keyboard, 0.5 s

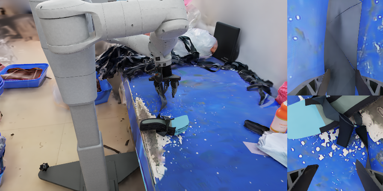R 121 541 847, 19 97 -15, -83 24 51, 55. L 108 647 1039, 2 99 -14, -99 0 -16, 33. Camera 683, 0 54 84, 100 0 0

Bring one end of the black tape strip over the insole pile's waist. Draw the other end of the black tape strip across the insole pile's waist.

R> d17 r37 s70 i12 e33 l4 L> d16 r32 s14 i15 e14 l11 x33
